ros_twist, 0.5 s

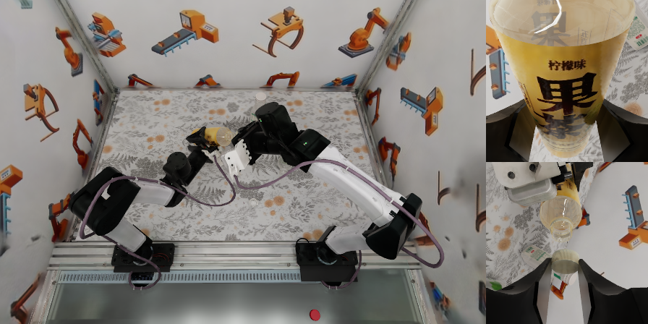R 284 -22 296, 41 69 -59, 49 38 79, 29. L 367 89 178, 85 -53 5, -31 -58 -76, 61. Camera -168 -19 944, 49 -1 -87, -1 -100 1

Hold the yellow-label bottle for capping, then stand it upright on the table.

right_twist: {linear: {x: 0.000, y: 0.002, z: -0.001}, angular: {x: 0.01, y: 0.00, z: 0.00}}
right_gripper: {position: 0.024}
left_twist: {linear: {x: 0.001, y: 0.000, z: 0.000}, angular: {x: 0.01, y: 0.01, z: 0.00}}
left_gripper: {position: 0.057}
